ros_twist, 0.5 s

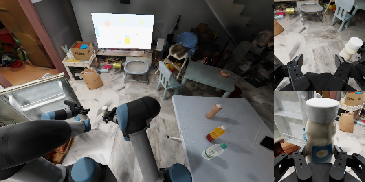R 443 264 769, 50 72 -47, 82 -57 0, 57. L 408 410 889, 71 -30 -64, -32 -94 9, 68. Camera -115 -9 1678, 69 2 -72, 5 -100 3

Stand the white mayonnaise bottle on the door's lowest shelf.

right_twist: {linear: {x: 0.001, y: -0.001, z: 0.000}, angular: {x: 0.00, y: 0.00, z: 0.00}}
right_gripper: {position: 0.018}
left_twist: {linear: {x: -0.012, y: -0.103, z: 0.003}, angular: {x: -0.05, y: -0.29, z: -0.54}}
left_gripper: {position: 0.068}
